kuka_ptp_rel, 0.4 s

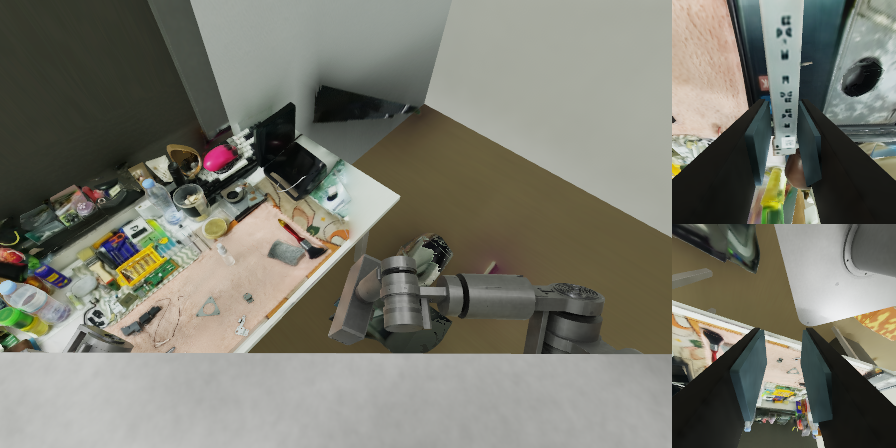R joints 136 -98 1 83 41 -74 18, 305 -10 185, 9 29 -95, -95 31 1, 25. L joints -102 -93 21 -89 9 83 -158, 164 650 71, 9 9 -99, -72 69 0, 19. Torso joints 12. Base. Camera 72 1 875, 56 0 -83, 0 -100 1

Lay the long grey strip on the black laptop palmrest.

R: GRIP(26.3)
L: PTP_REL {A1 -0.91, A2 0.50, A3 -3.24, A4 6.84, A5 0.56, A6 -6.38, A7 1.90}
L: GRIP(15.4)
